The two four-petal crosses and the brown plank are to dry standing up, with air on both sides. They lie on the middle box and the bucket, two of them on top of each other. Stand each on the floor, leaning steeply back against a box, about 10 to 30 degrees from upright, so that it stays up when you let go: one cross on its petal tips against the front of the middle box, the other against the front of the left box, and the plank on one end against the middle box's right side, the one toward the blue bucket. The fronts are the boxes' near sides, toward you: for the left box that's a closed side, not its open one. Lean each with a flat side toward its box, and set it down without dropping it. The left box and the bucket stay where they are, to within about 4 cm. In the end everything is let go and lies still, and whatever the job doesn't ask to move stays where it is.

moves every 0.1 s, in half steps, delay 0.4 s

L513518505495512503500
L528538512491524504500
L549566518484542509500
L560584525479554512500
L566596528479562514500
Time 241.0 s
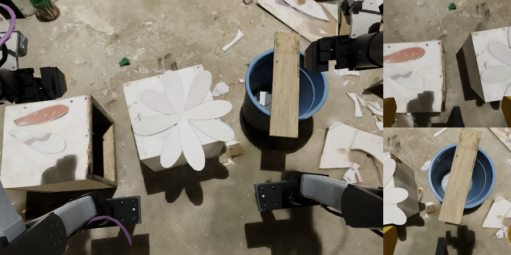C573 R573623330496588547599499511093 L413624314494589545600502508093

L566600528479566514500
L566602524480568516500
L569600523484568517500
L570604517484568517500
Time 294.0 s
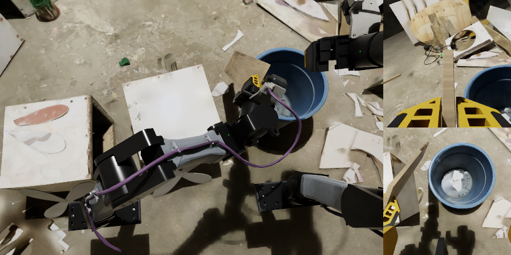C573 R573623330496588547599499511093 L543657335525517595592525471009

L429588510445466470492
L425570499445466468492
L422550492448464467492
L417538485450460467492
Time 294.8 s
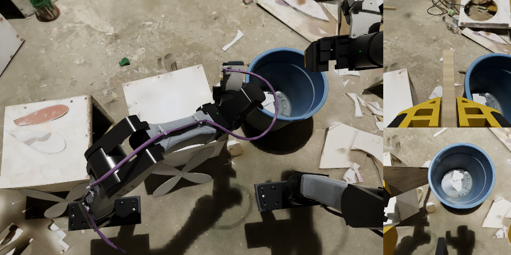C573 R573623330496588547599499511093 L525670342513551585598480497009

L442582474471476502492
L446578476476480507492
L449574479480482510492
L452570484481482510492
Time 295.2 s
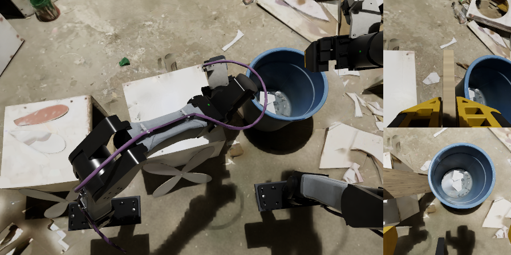C573 R573623330496588547599499511093 L520672341511559580594468510009

L454570486483484511492
L456572487483484511492
L456576487483484511492
L459576489485486511492
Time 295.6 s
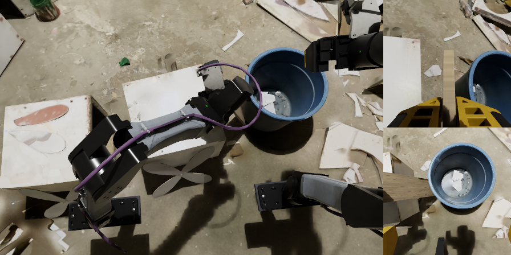C573 R573623330496588547599499511093 L518676339511562578593466514009

L461578490488486510492
L463576492488486510492
L463570492487486512492
L464566495487486512492
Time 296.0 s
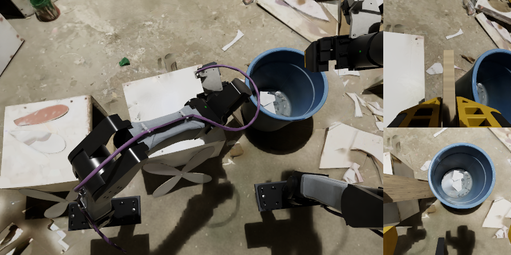C573 R573623330496588547599499511093 L517678338510563577593467515009

L465568493485486511492
L463568492485486511492
L463568492485486511492
L465568491487488514492
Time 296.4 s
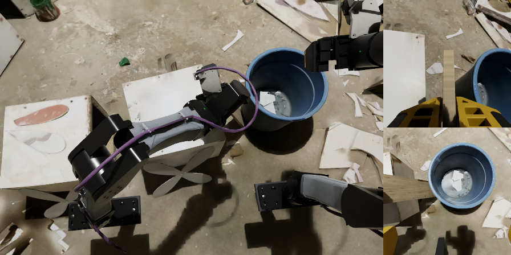C573 R573623330496588547599499511093 L517679338511563577593466515009

L469560490487490514492
L476540489491494512492
L483514492496496509492
L492498498
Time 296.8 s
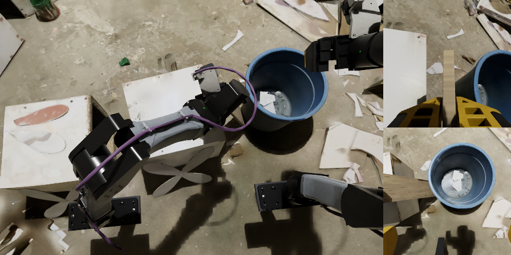C573 R573623330496588547599499511093 L516682339508565576592466519009

L495494503
L499492504
L501492504
L502492502
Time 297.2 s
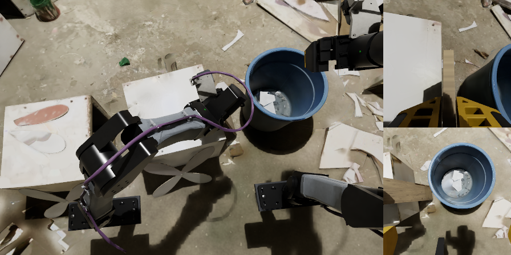C573 R573623330496588547599499511093 L513688337504569573593471523009

L504494503
L504494503
L504494503
L504494503
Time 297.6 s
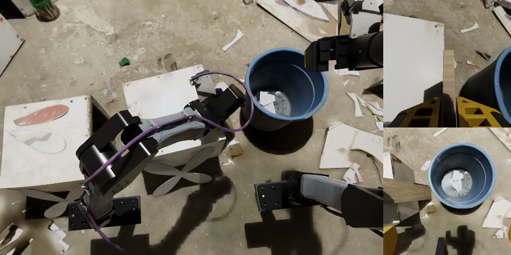C573 R573623330496588547599499511093 L512688337502568573593472523009

L504494501
L504494501
L504494501
L504494501
L504494503
L504494503
L506500501
L508506502
L508508502
L510514502
L511518504
L511520504
L514522503
L516522503
L514522503
L513524505
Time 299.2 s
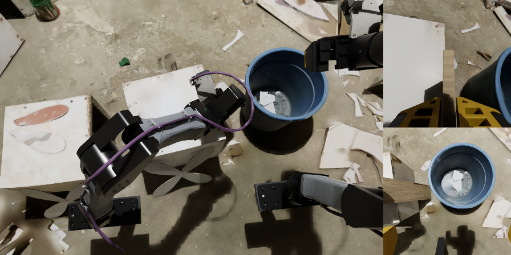C573 R573623330496588547599499511093 L512689337501569573593473524009

L514524503
L514522503
L500500500500500500492
L500500500
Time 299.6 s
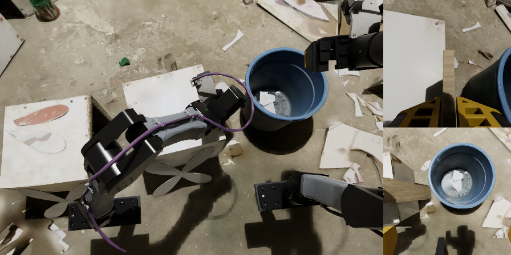C573 R573623330496588547599499511093 L513691338501569573593473524009

hold
L503502496
L503502496500500500540
L503502496500500500540
L503502496500500500529
L499508496
L499508496
L499508496
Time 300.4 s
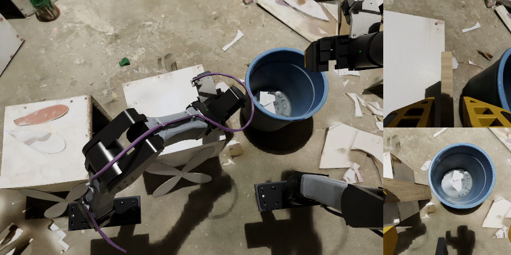C573 R573623330496588547599499511093 L513690338501568574593473524047

L499508496
L499508496
L499508496
L499508496
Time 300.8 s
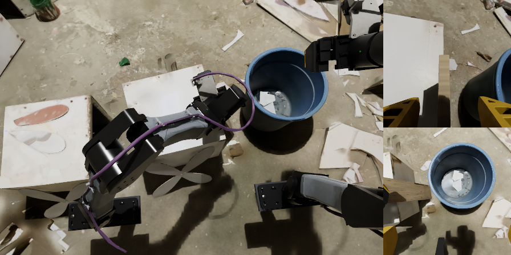C573 R573623330496588547599499511093 L513690338501568574593473524049

L497498485498502502506
L497486475498502502506
L495466454
L493446435
L488422422
L480412418
L472422419497496505500
L465436423496494509500
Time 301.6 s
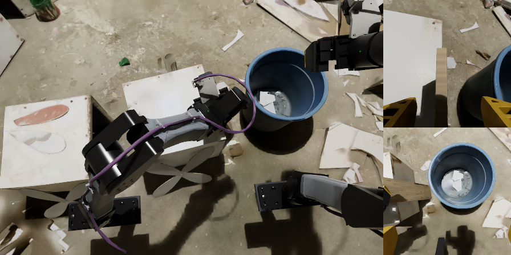C573 R573623330496588547599499511093 L515688334503568573593472523055

L464456435496494511500
L465464450496496511500
L470474469498496510500
L475476483498496508500
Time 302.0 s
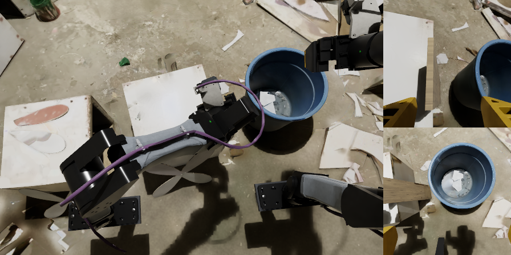C573 R573623330496588547599499511093 L516674323506567574592468521055

L480480490501496506500
L483480492
L487478493
L489478494
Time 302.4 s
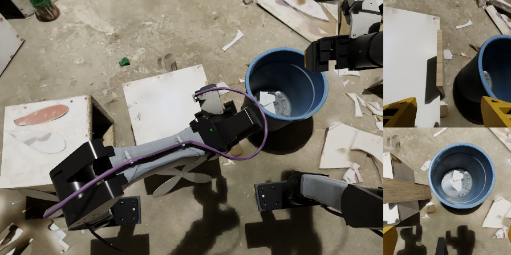C573 R573623330496588547599499511093 L514672318503569573593472523055

L491478494
L496482497
L498490500
hold
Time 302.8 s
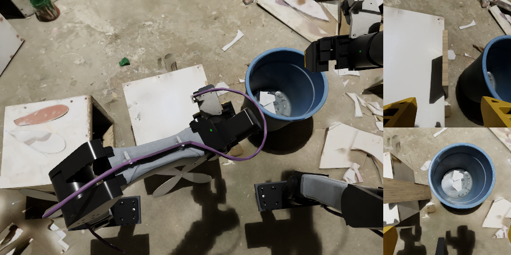C573 R573623330496588547599499511093 L513671317501569573593473524055

hold
hold
hold
hold
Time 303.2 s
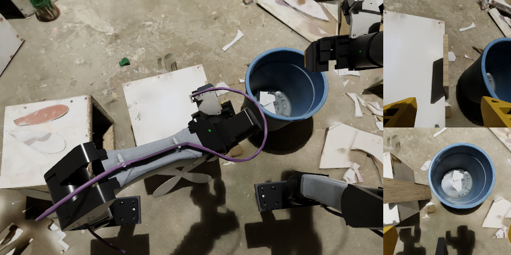C573 R573623330496588547599499511093 L512669317501568573593473524055

hold
hold
hold
hold
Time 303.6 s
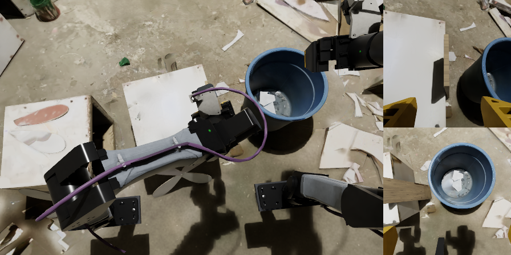C573 R573623330496588547599499511093 L512669317501568573593473524055

hold
hold
hold
hold
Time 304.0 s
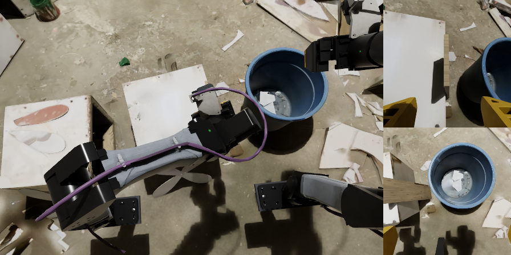C573 R573623330496588547599499511093 L512669317501568573593473524055

hold
hold
hold
hold
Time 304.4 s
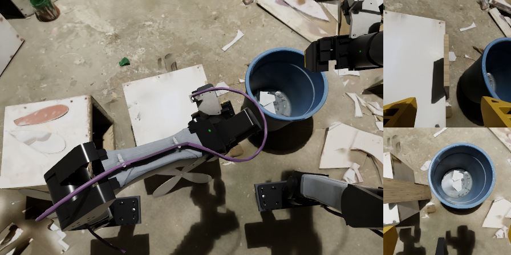C573 R573623330496588547599499511093 L512669317501568573593473524055

done
